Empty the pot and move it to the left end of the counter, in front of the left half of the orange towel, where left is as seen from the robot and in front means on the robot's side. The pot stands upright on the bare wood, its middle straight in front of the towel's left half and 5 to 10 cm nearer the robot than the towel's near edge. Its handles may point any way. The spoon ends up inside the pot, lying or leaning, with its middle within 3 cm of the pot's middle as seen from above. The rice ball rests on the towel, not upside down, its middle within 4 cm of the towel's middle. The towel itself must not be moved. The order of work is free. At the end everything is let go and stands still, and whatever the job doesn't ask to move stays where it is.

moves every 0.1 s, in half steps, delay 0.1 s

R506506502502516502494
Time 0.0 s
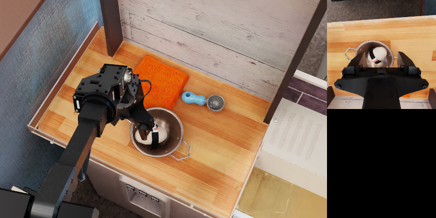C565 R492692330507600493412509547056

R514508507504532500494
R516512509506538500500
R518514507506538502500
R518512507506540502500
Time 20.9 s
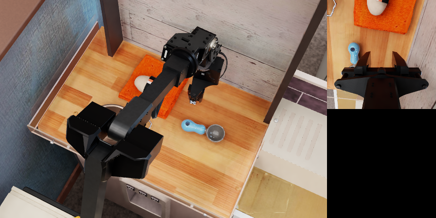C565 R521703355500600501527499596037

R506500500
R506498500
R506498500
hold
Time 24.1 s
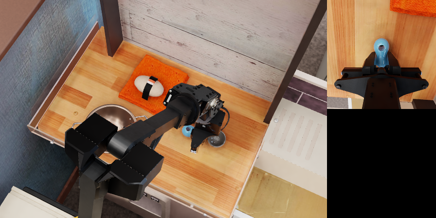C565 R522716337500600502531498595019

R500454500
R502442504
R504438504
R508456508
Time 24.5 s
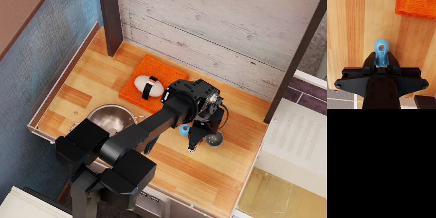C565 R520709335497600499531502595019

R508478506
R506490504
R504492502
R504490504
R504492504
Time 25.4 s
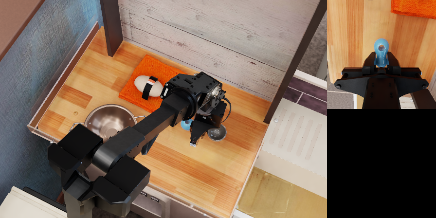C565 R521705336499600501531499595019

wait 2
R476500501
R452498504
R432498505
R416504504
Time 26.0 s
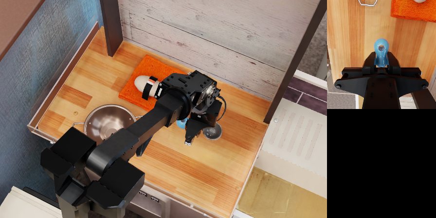C565 R517704336499600501533499594019

R420504504
R420502506
R420502504
R424502504
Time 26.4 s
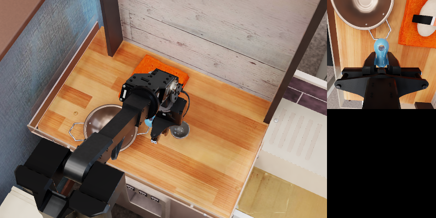C565 R504704336498600501533500594019

R422504502
R422504502
R438506501500494500490
R450512501500494500490
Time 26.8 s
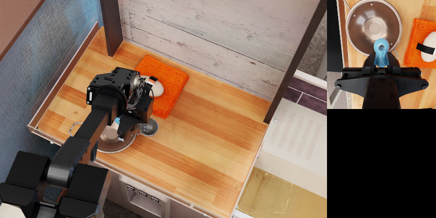C565 R489704337498600501533500594019

R456518500
R458520498
R472516495
R484518497
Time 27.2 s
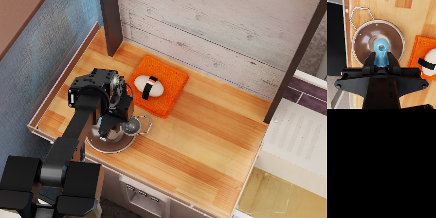C565 R482705338498600502532498595019

R488522497
R486524495
R488524493
R490520493
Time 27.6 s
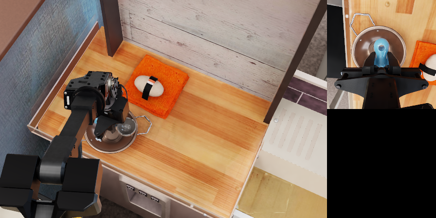C565 R480707339498600503532497595019

R492522494
R492524494
R494522494
R496516494
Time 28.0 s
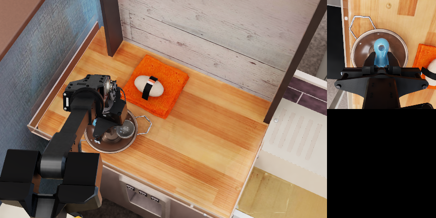C565 R479709339498600503532497595019

R496510496
R496508496
R496508494
R498508494
R498508496
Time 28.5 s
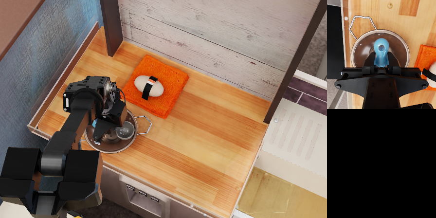C565 R479710338499600503531498595019

R498506498
hold
hold
hold
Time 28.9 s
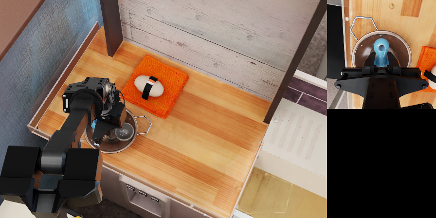C565 R478711338499600502531498595019

hold
R500500500500500500514
R500500500500500500514
R500498502500500500512
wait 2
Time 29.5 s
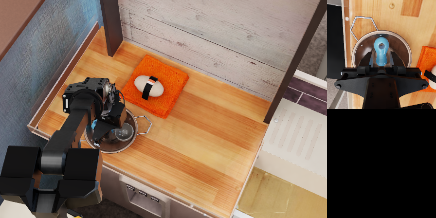C565 R478711338499600502531498595031

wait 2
R500482500
R500464500
R500442500500500500525
R502424506504500498525
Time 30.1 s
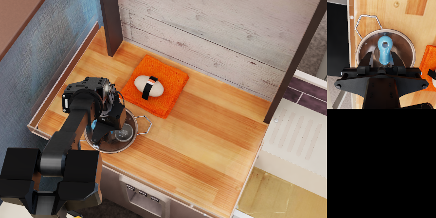C565 R478710336499600498531502595031

R500424508506500498515
R500432506
R500460504
R500480504
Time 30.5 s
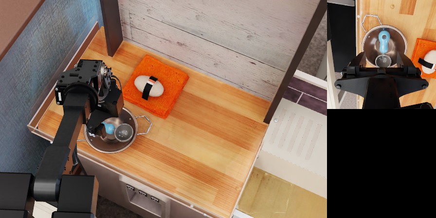C565 R478697337499600499531501595055

R500492502
R500492502
R500494502
R500492502
R500494502
hold
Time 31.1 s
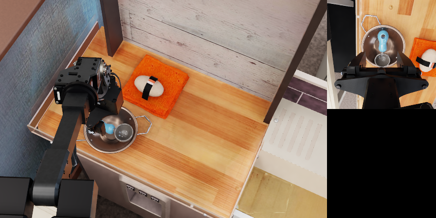C565 R478696337499600500531500595055

hold
hold
hold
hold
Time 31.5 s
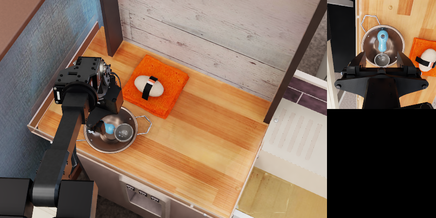C565 R478695337499600501531500595055

hold
hold
hold
hold
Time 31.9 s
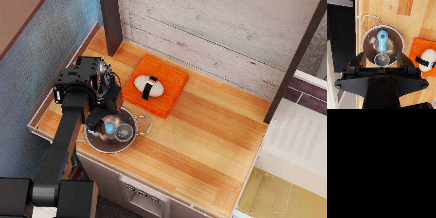C565 R478695337499600501531500595055

hold
hold
hold
hold
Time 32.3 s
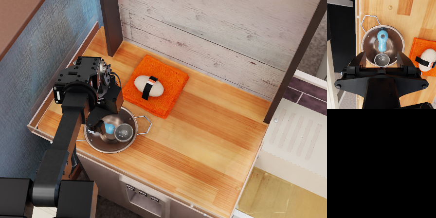C565 R478695337499600501531500595055

done
